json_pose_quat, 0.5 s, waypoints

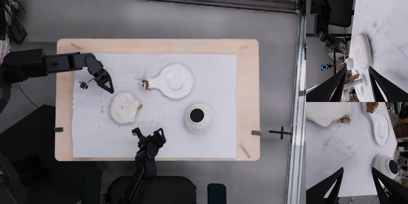R 597 -209 73, 54 30 -79, 83 -2 56, 70. L 542 75 63, 0 -94 -34, -1 34 -94, 52. Camera 623 -142 1515, 3 4 -100, 82 -57 0
{"right": {"position": [0.597, -0.209, 0.073], "rotation": [0.102, 0.643, 0.693, 0.309], "gripper": 0.070}, "left": {"position": [0.542, 0.075, 0.063], "rotation": [0.004, 0.004, -0.817, 0.576], "gripper": 0.052}}

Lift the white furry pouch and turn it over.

{"right": {"position": [0.557, -0.145, 0.058], "rotation": [-0.169, 0.672, 0.672, 0.260]}, "left": {"rotation": [0.004, 0.004, -0.818, 0.576]}}
